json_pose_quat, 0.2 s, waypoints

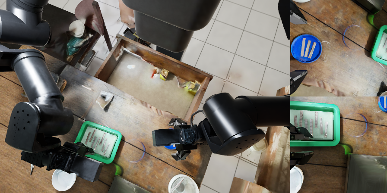R 458 -72 53, -2 21 -98, 99 12 0, 28. L 267 179 37, 14 -26 -96, -88 -48 0, 101. Camera 340 100 691, -27 -13 -96, -43 90 0
{"right": {"position": [0.458, -0.072, 0.053], "rotation": [0.079, -0.659, -0.745, -0.072], "gripper": 0.028}, "left": {"position": [0.267, 0.179, 0.037], "rotation": [0.077, 0.850, -0.505, 0.128], "gripper": 0.101}}

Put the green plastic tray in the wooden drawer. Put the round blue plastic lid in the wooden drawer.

{"right": {"position": [0.456, -0.071, 0.041], "rotation": [0.083, -0.659, -0.744, -0.075], "gripper": 0.027}, "left": {"position": [0.266, 0.180, 0.016], "rotation": [0.076, 0.851, -0.504, 0.125], "gripper": 0.100}}
